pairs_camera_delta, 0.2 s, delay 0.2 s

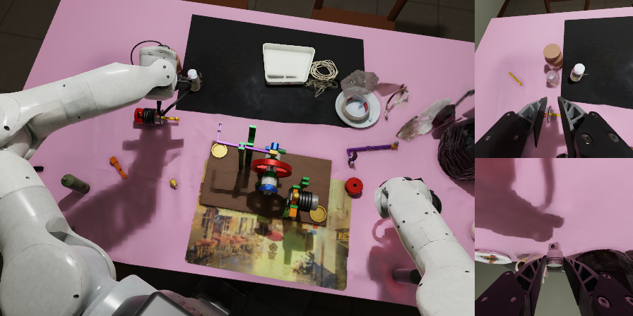R 556 142 897, 71 21 67, -4 -94 33, 27. L -207 -210 919, -14 -15 98, 99 7 15, 18. Camera 960, 0 -33 -95

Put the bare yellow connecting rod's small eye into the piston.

R: position x=+0 y=+0 z=+0 rotation rx=+0.0 ry=+0.0 rz=+0.0 grip=-27 | L: position x=-9 y=+4 z=-3 rotation rx=-0.2 ry=-1.1 rz=-1.2 grip=-1
